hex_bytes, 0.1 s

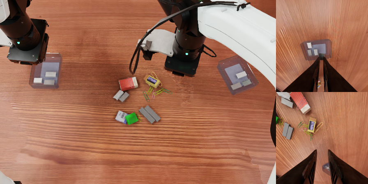R 105 626 323, -1 100 5, 29 -5 95, 29. L -231 633 353, 2 100 7, 10 -7 99, 12. Camera 701, 1 92 38, 100 -1 0

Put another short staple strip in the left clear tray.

87B7C180C7FA80187CAC97F07DC8658287FD80AF1E
